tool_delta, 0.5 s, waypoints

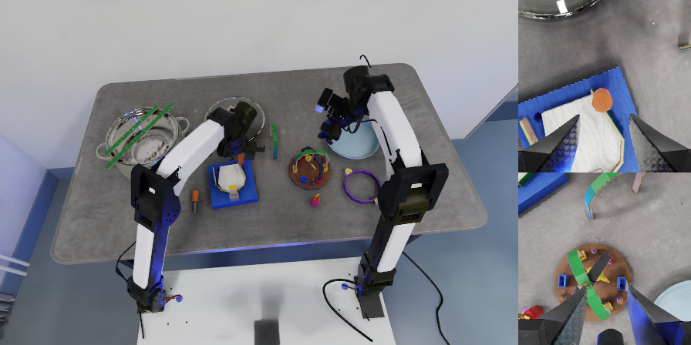R 174 693 538, -40 90 19, 44 1 90, 30. L -79 783 515, 4 97 24, 99 0 -16, 40. Camera 891, -2 87 50, 100 2 0

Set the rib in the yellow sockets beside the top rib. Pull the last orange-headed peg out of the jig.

R442506511522506455499 L504501500501502499499
